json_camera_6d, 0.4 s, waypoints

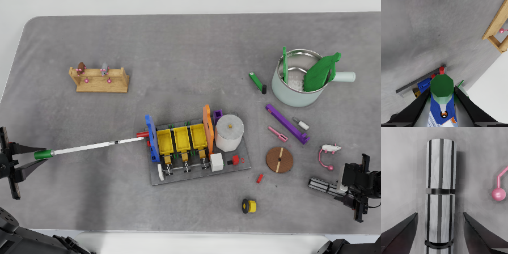R 407 173 832, -29 29 91, 34 -86 38, 44. L -378 71 776, 62 -17 77, -15 -98 -10, 20. Camera 866, -3 -41 -91
{"right": {"position": [0.407, 0.173, 0.832], "rotation": [-0.896, -0.420, -0.148, 0.341, -0.861, 0.378], "gripper": 0.044}, "left": {"position": [-0.378, 0.071, 0.776], "rotation": [-0.773, 0.059, 0.632, -0.154, -0.983, -0.098], "gripper": 0.020}}

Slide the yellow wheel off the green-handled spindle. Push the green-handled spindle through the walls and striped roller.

{"right": {"position": [0.404, 0.176, 0.837], "rotation": [-0.890, -0.433, -0.144, 0.355, -0.856, 0.375], "gripper": 0.043}, "left": {"position": [-0.378, 0.072, 0.775], "rotation": [-0.771, 0.059, 0.634, -0.157, -0.983, -0.099], "gripper": 0.000}}
